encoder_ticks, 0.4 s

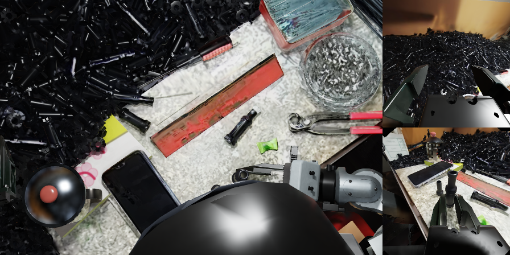R joints 6 -40 41 20 15 -52 22, 126 -78 26, 52 82 -23, 84 -54 0, 13. L joints -14 23 39 -52 -19 76 -35, 287 219 195, 92 -23 -31, -23 -97 4, 82. Camera 114 14 725, 16 -8 -98, -44 -90 0
2114,1596,2518,2276,2220,1455,2296,13,1884,2306,2495,1461,1834,2916,1649,82

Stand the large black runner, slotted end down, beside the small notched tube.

2110,1599,2519,2282,2221,1456,2298,36,1884,2306,2495,1461,1834,2916,1649,82
